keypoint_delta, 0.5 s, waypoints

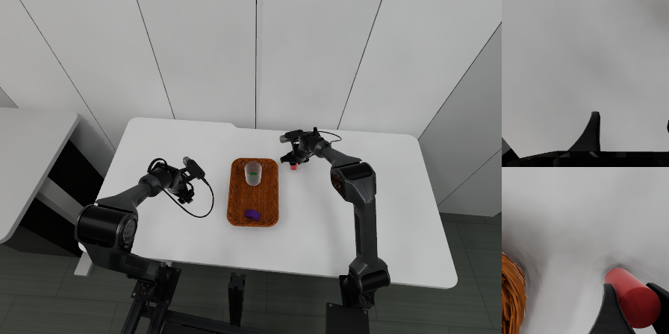R 167 960 656, -7 97 24, 96 0 27, 27. L -257 861 477, -5 95 30, 67 26 -70, 66. Camera 1012, -1 83 55, 100 2 0

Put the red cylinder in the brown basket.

R501434500509499503488500498 L500500500503501497497499503
